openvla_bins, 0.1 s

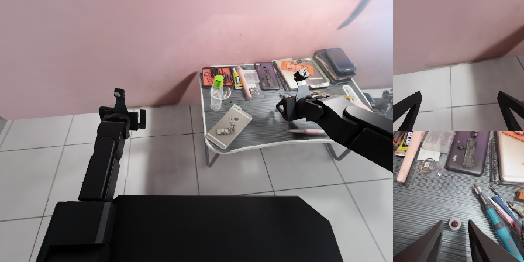R 295 -86 593, -16 -19 97, 97 -22 12, 33. L -254 -71 647, -11 -43 90, 99 6 15, 99. Base. Camera 503, -1 -50 -87

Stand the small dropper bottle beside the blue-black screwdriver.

131 129 117 128 129 128 86 128 128 128 128 128 128 253 128 128 128
